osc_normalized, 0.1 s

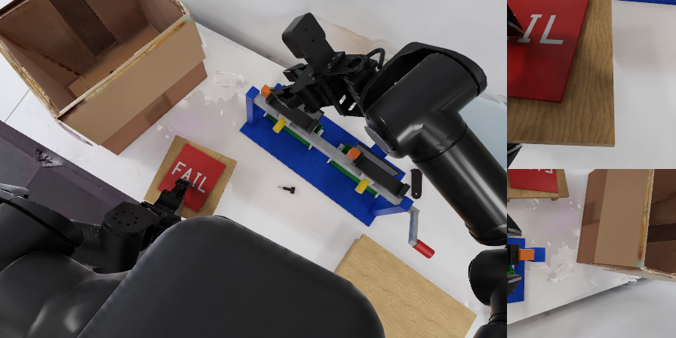R 449 108 357, 10 64 -77, 99 -16 0, 39. L 158 239 65, 47 3 -88, -88 -7 -47, 96. Camera 159 20 966, 17 9 -98, 47 -88 0

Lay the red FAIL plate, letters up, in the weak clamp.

[0.000, 0.000, 0.000, 0.000, 0.000, 0.000, 0.26, -0.013, -0.002, 0.004, -0.001, 0.005, 0.002, -0.54]
